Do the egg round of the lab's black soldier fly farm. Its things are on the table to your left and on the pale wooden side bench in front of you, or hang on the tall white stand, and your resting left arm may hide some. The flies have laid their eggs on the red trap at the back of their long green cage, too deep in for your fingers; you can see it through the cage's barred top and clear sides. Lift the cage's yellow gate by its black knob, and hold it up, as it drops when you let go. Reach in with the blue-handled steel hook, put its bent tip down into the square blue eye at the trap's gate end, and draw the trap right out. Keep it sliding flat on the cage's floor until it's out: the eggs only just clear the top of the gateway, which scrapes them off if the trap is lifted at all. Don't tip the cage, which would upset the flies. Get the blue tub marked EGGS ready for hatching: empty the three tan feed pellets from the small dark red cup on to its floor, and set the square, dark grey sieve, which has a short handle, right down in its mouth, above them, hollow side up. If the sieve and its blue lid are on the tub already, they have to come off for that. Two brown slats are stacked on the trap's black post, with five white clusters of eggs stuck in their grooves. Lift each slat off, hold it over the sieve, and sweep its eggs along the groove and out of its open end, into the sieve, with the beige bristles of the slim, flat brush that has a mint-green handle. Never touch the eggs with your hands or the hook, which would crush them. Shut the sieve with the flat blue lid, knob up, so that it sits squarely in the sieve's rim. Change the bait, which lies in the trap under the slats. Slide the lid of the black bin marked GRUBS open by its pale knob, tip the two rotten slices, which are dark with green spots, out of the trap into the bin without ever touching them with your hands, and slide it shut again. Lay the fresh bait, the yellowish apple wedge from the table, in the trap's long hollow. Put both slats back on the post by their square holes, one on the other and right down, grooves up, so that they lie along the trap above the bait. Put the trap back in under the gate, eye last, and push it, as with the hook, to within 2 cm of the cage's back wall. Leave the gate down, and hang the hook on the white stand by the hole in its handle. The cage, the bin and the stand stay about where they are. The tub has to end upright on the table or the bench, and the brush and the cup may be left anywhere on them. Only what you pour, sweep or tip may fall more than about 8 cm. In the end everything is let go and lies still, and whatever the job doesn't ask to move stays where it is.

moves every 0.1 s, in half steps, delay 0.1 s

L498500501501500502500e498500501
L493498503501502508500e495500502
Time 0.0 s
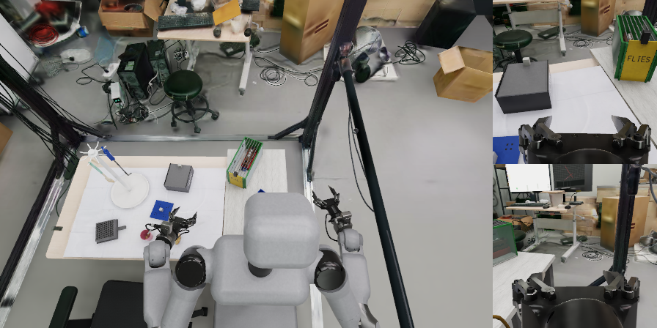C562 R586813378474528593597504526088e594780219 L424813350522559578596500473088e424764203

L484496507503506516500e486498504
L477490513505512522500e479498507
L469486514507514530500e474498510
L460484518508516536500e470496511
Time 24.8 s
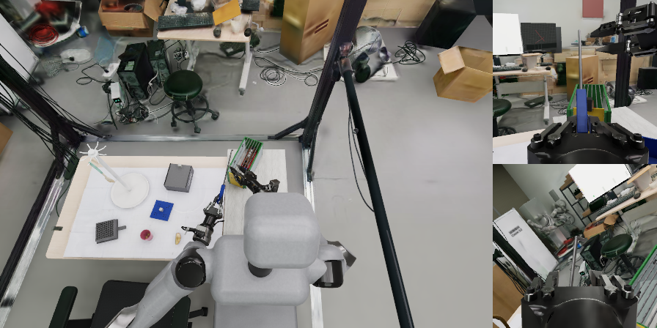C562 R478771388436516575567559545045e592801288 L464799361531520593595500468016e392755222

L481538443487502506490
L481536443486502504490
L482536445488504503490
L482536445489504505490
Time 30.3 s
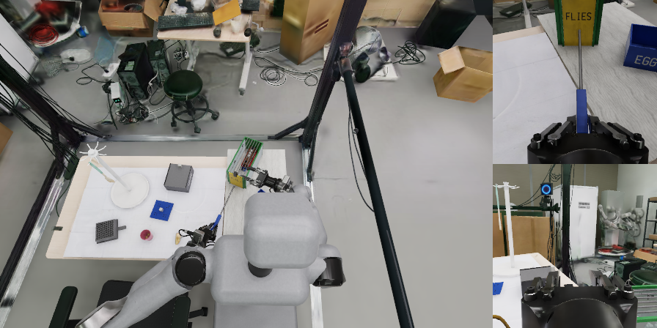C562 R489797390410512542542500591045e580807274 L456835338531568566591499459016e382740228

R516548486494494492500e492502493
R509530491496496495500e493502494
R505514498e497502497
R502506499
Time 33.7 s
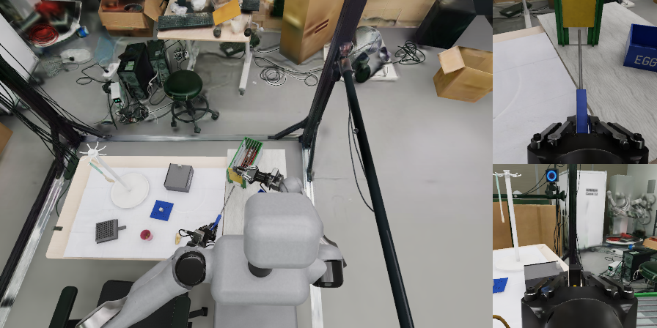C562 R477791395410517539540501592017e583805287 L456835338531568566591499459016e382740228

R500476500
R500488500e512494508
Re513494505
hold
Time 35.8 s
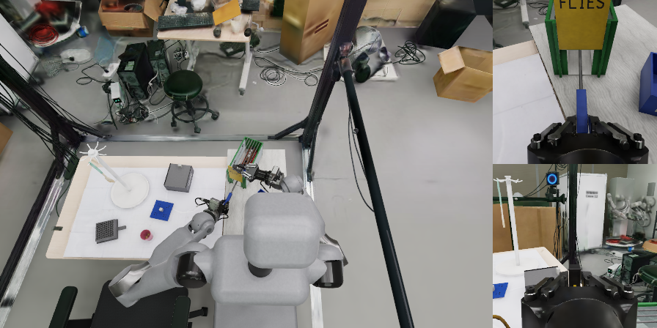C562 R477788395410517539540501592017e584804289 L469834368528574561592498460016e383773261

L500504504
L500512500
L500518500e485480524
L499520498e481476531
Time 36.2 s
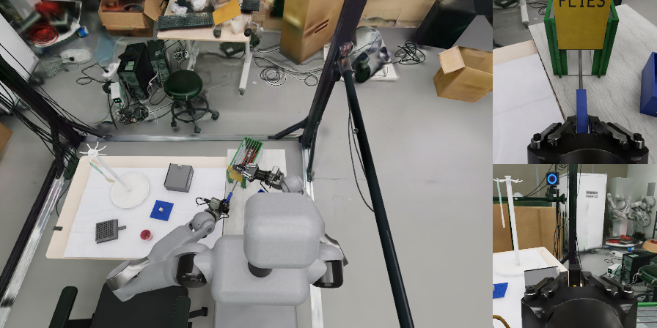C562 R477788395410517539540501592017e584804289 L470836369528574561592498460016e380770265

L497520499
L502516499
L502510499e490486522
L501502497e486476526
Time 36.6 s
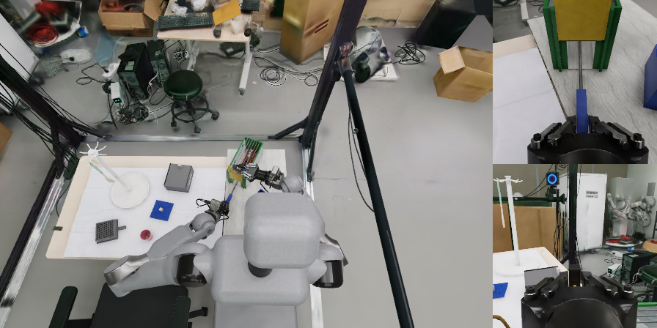C562 R477788395410517539540501592017e584804289 L469839368528574561591498460016e378767269

L496500495
L493500485
L494500476
L488500464e477452502
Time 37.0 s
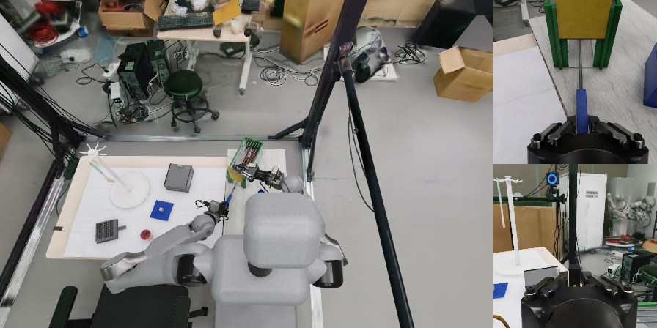C562 R477788395410517539540501592017e584804289 L467839366528574561592499460016e375761270

L485498456e475442503
L483500453
L487500451
L485502452
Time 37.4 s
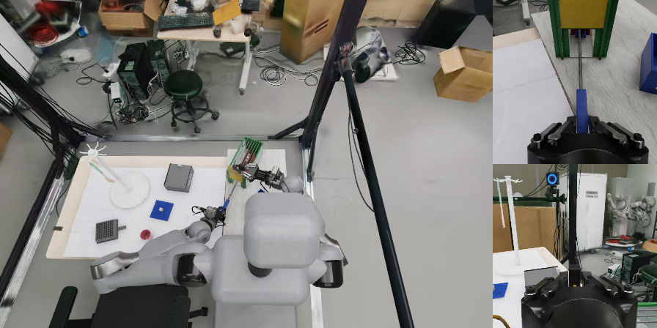C562 R477788395410517539540501592017e584804289 L464839358528574561592499460016e371752270

L486502456
L492502468
L495500474
L494498476
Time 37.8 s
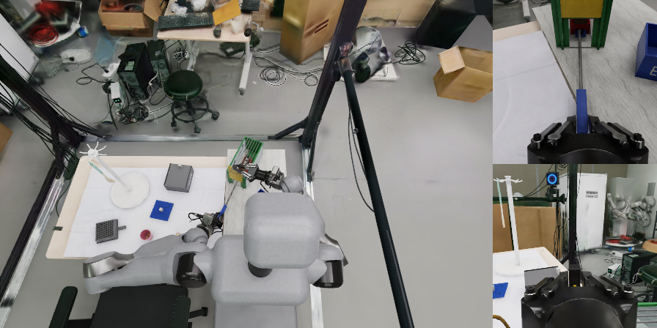C562 R477788395410517539540501592017e584804289 L461839352528574561592499460016e369744269

L494500476
L495500480
L497500484
L500500489
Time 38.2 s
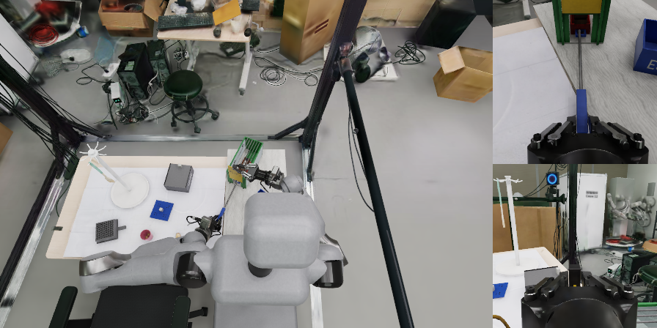C562 R477788395410517539540501592017e584804289 L460839349528574561591499460016e368740270

L500500489
L499498487
L498498486
L500500489
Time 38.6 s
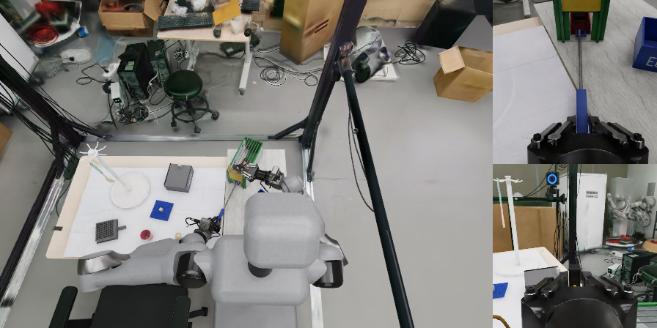C562 R477788395410517539540501592017e584804289 L459839347528574561591499460016e367738270

L501500493
L503500497
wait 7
L499500498
L498498495
L495498489
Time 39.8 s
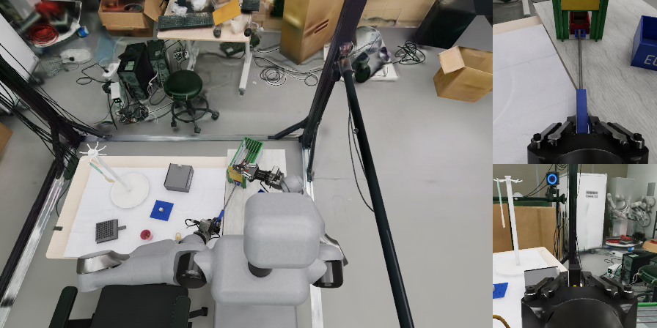C562 R477788395410517539540501592017e584804289 L459839346528574561591499460016e367736270

L492500486
L493500490
L493500490
L494498492
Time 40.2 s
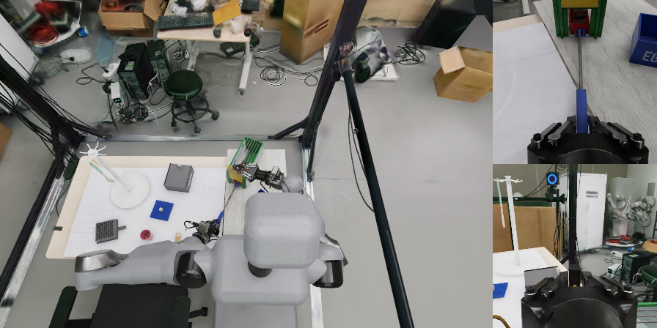C562 R477788395410517539540501592017e584804289 L458839343528574561591499459016e367734271

L493500490
L494500492
L492502488
L495504489
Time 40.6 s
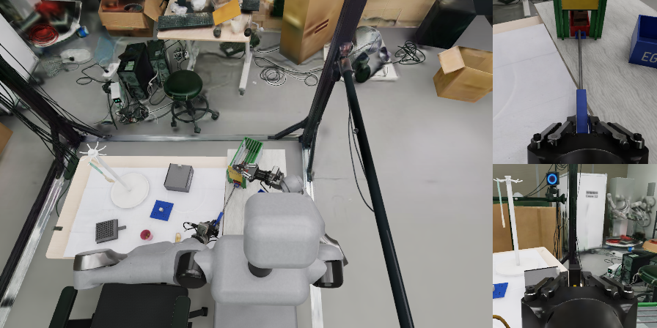C562 R477788395410517539540501592017e584804289 L457838343528573562591499460016e367732271

L496506491
L496508491
L496508491
L496508491
L496506491
L496506491
L496508491
L496508491
L496508491
L496508491
L496508491
L496508491
L497508493
L498508495
L497506499
L495506504
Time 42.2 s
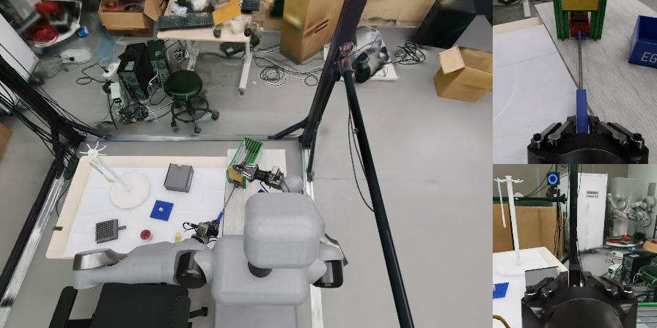C562 R477788395410517539540501592017e584804289 L457838343528574562591499459016e367732271

L497506508501500502490
L497504512
L497500512
L497500512
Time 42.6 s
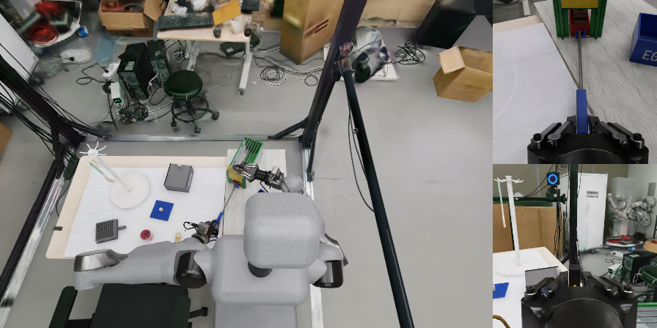C562 R477788395410517539540501592017e584804289 L457839344528574561591499459016e367733271

L498500510
L498500505
L498498505
L497500503
L497500503
L497500503
L497498503
hold
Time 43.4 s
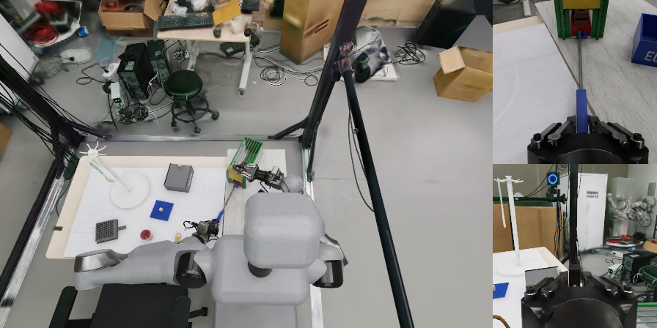C562 R477788395410517539540501592017e584804289 L457839344528574561591500459016e367733271

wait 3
L498500496
L496500491
L492502477
L487502466
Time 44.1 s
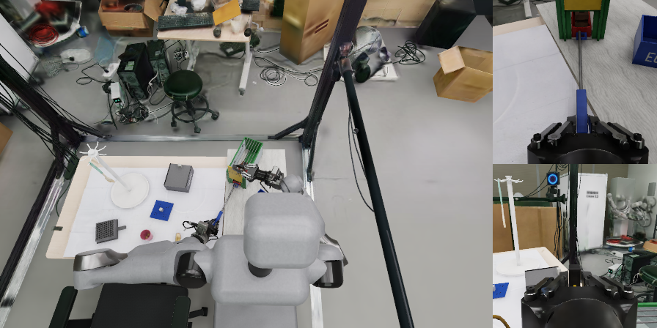C562 R477788395410517539540501592017e584804289 L456839344528573562591500459016e367732271

L482504455
L479506448
L479508444
L480508446
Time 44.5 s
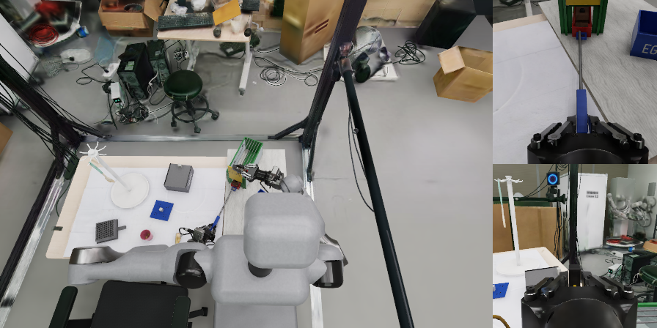C562 R477788395410517539540501592017e584804289 L452839336528573563591500460016e366724274

L484508450
L484508455
L483508453
L478506451
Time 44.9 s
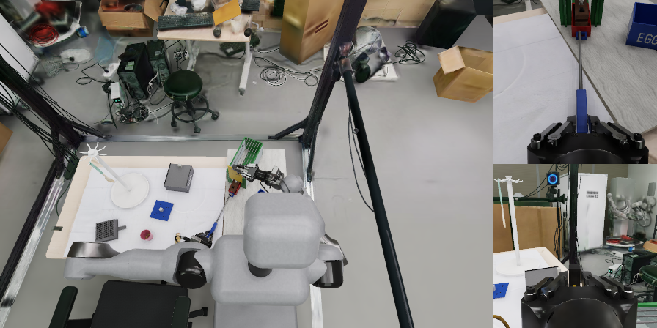C562 R477788395410517539540501592017e584804289 L449839328528573563591500459016e366719277

L478506446
L475506445
L476508443
L476508447
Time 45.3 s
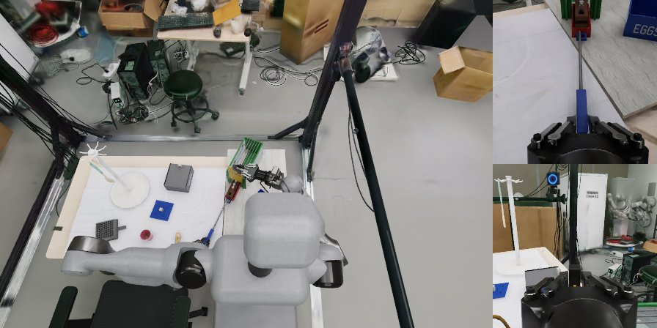C562 R477788395410517539540501592017e584804289 L445839319528573563591500459016e367716280

L483506462
L486504469
L489502472
L489504472
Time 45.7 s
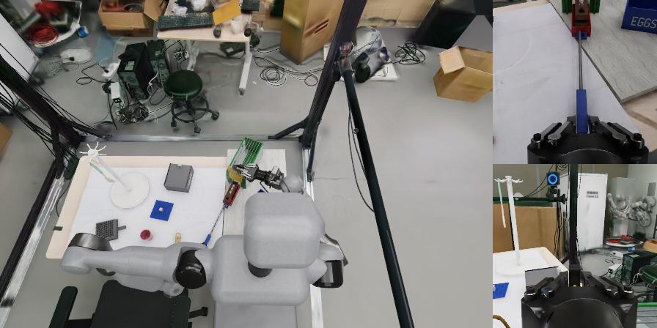C562 R477788395410517539540501592017e584804289 L443840313528573562591500459016e367715281

L489504476
L491504480
L493504485
L493502485
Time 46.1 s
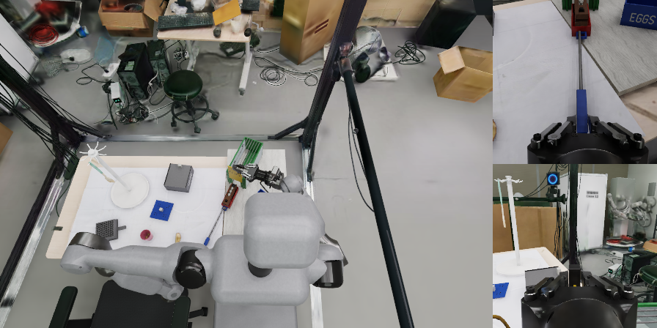C562 R477788395410517539540501592017e584804289 L441840310528573562591500459016e367714281

L493502485
L492502482
L493502484
L494504487
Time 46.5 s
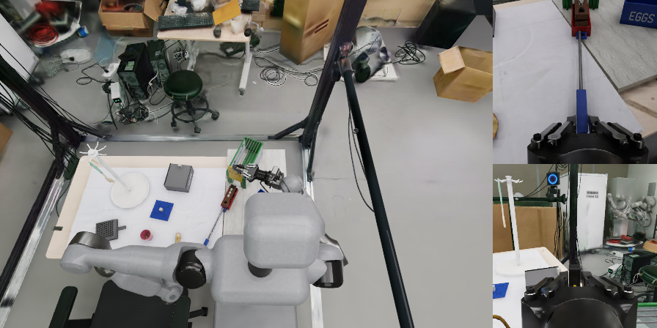C562 R477788395410517539540501592017e584804289 L440840308528573562591500459016e367714282

L497504493
L499502494
L499502494
L499502494
hold
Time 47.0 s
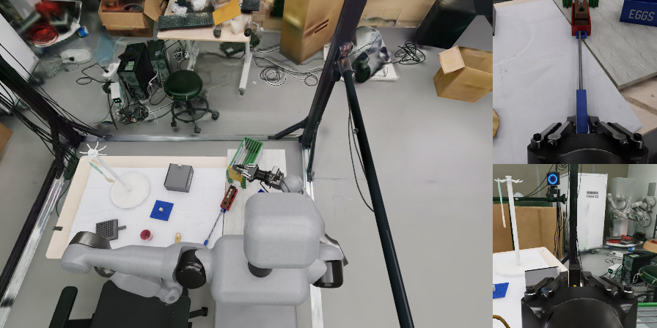C562 R477788395410517539540501592017e584804289 L440840307528574562591500459016e367714282

hold
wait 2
R500510500 L501492502
R500522500 L502486504
R500544500 L500470500
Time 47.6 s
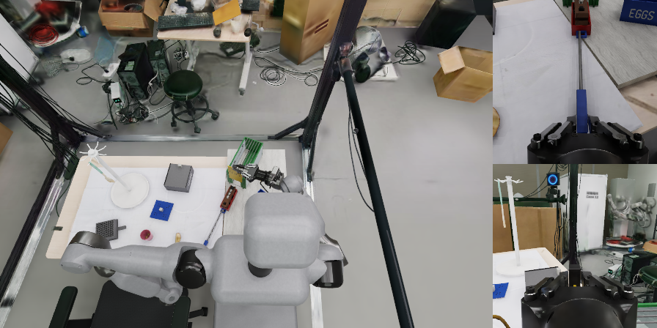C562 R477789395410516539540501592017e585804288 L440839307527574562591500459016e367712283

R499560498 L500456496
R499568498e512498488 L490468498499514498490
R499568498e511498491 L484484503501528497490
R498556496 L468498512503536501490
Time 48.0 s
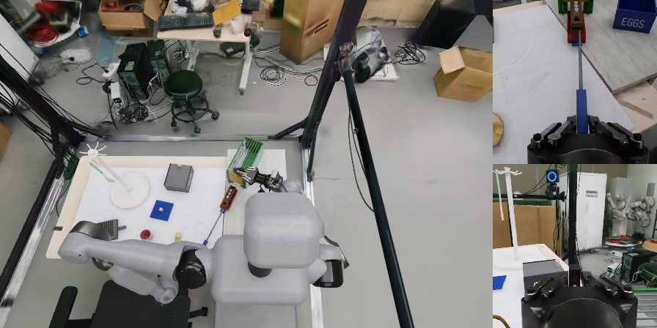C562 R477800395410516540540500592017e585804286 L438833306534573559587498451016e370705290

R498544496 L468502517504538500490
R498528496 L464504523504538500490
R498520496 L464506523504538500490e514460507
R498512496499500498525 L465504525504540500490e511466495
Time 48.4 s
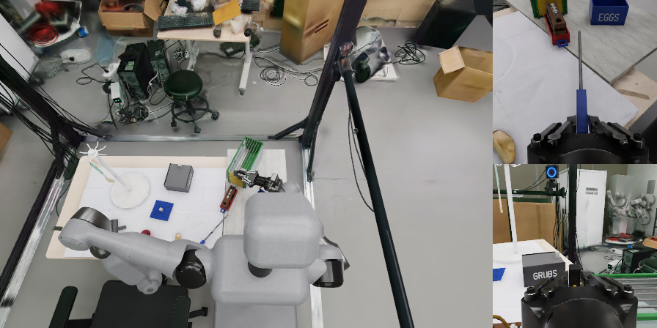C562 R477806395410517540540501591017e585804285 L433834308550572548570498429016e373696296

R498508496499500498525 L464504527504538500490
R507498490498498501519 L464504527504536500490
R512492477498496501505 L468506526504536500490
R529484472e536488482 L475524518504526500490e485516467
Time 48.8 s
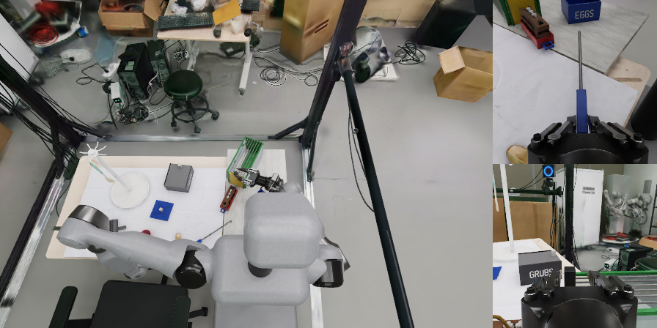C562 R480805396411517542542500591039e587804284 L427835311562571533549498413016e374694294

R539476465498498501500e542486472 L482542515504514500490e475538450
R550482475500506500500 L494536511
R549488482501514502500 L498524510
R551498488502520504500 L501510506500502500520
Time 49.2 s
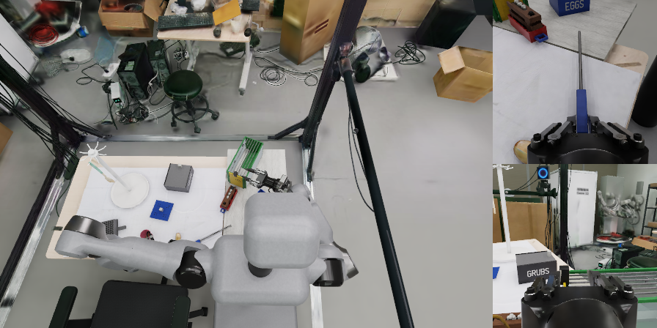C562 R492802394414517548549500587039e593802277 L425842312564570531544499410016e371699290

R552500489502524504500 L500506504500500500520
R500500500500500500500 L500500500500500500517
R500500500500500500500 L500500500500500500505
R508500503
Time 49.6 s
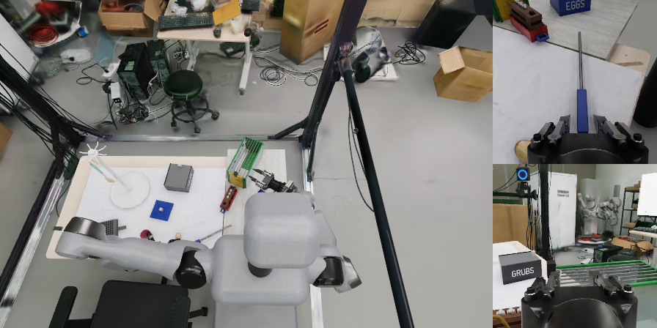C562 R498801397419515557558498582039e594801270 L425842312564570531544500410034e371699289

R497510484
R487500486
R488500488
R491500491
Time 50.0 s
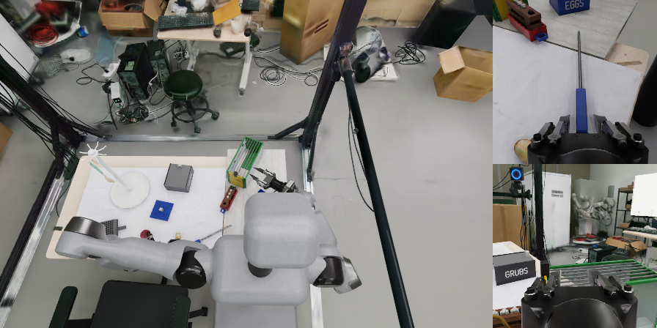C562 R499802396420515558559499581039e594801269 L425842312564570531544499410034e371699289

R495500494
R497500497
hold
hold
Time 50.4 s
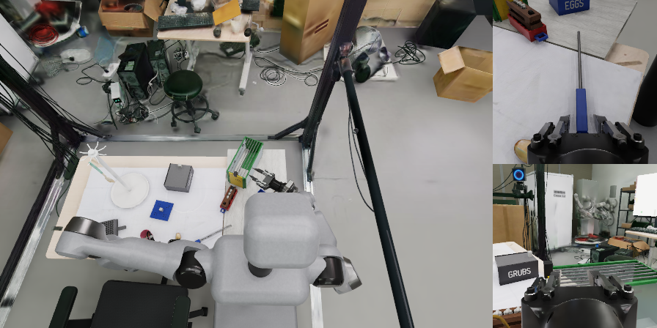C562 R498802395419515557558499582039e594801268 L425842312564570530543499410034e371698290

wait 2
R512502501500506500500 L497484499
R523502503500510500500 L494466496
R539502504501518502500 L489444496
R552500507503524503500 L487432495e526430495
R538500501503518501500 L489450496e517448475
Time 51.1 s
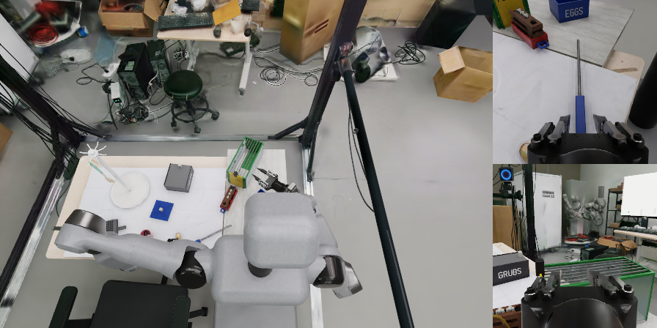C562 R506802396427514566567499574039e593801263 L423833311565570530543499410034e374691291

R540500502501518502500 L495462502503498501540
R553496507501526502500 L496462502502500499540
R562502507501530502500 L496472500500500500530e507474462
R562500505503528503500 L496488506501498502511
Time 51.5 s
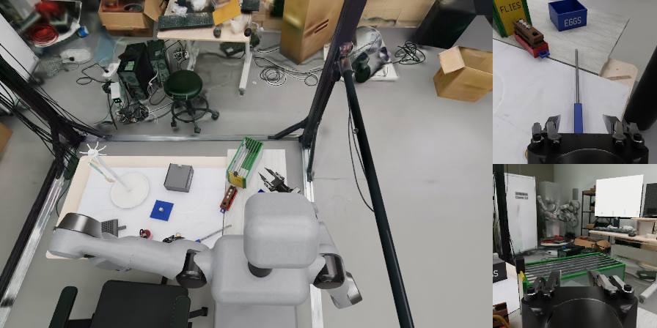C562 R515802397438513578578500562039e590801254 L423826311565570530543499410072e376684287

R563500504503528503500 L500496504
R563502504503528501500 L498498501
R562500505503528501500 Le497502469
R557500505501526502500 Le495502460
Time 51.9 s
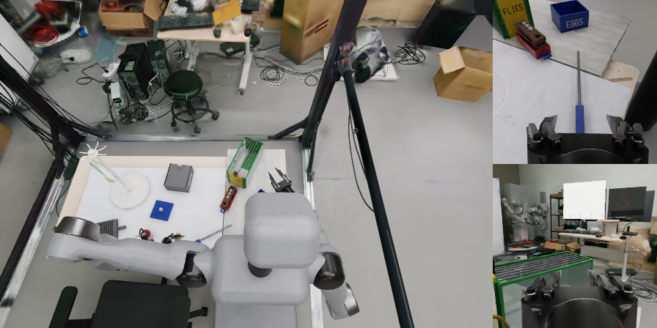C562 R528803398455510589589499545039e585800245 L423826310564571530543499410074e377683284

R538500502501518502500 L499498507
R530498504501514502500
R530500504501514502500e506494493
R529500502503514501500e513492494 Le495506465
